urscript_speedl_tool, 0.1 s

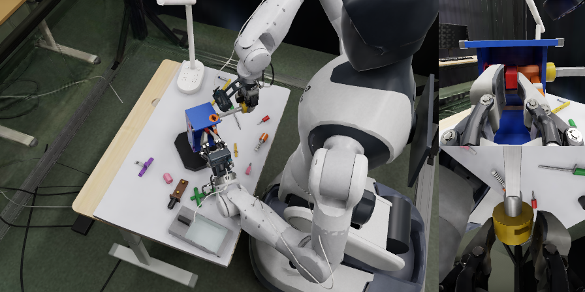R 95 1014 812, 0 100 0, -40 0 92, 40. L -38 1015 705, -35 -49 79, 92 0 40, 12. Camera 1244, 0 84 54, 100 0 0

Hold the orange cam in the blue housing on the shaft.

speedl(in_tool([0.031, 0.002, 0.001, 0.00, 0.00, 0.00]), a=5) # right
rq_move(183) # right
speedl(in_tool([0.000, 0.000, 0.000, 0.00, 0.00, 0.00]), a=5) # left
rq_move(240) # left
